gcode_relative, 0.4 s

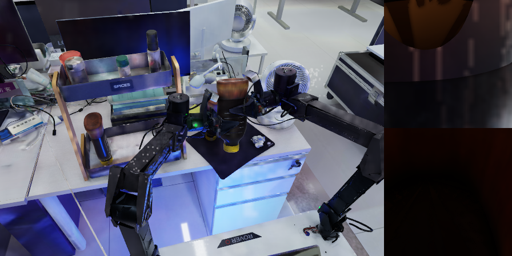R 300 -29 354, 1 100 -6, 92 -3 -39, 59. L 283 -34 314, -6 -100 -7, -92 3 38, 56. Camera -286 236 867, 71 -17 -69, -24 -97 0

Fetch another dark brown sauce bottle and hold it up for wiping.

T1 G91 G1 X1.0 Y-0.1 Z-2.1 A-0.2 B0.5 C0.0 S87.8
T2 G91 G1 X0.2 Y-0.1 Z1.3 A-0.2 B-0.3 C0.0 S15.7
